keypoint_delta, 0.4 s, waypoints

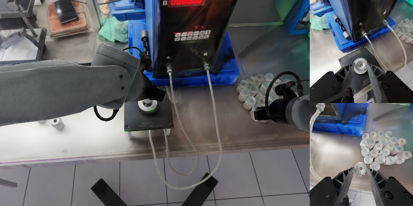R 328 610 315, -9 87 48, 98 0 19, 30. L -24 540 338, 21 87 45, 91 0 -41, 30. Camera 715, 0 87 49, 100 0 0

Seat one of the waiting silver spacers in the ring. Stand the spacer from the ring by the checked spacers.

R499498500518500504483500498 L361537547471495524500495501
